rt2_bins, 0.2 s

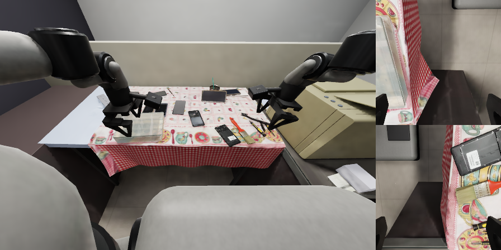R 386 -219 223, 0 17 -98, 100 0 0, 89. L 349 242 232, 0 0 -100, -100 1 0, 89. Base. Camera 63 61 508, 71 0 -70, 0 -100 0

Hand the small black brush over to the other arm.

0 128 128 128 128 128 128 3 128 128 128 128 128 128 3 136 127 128
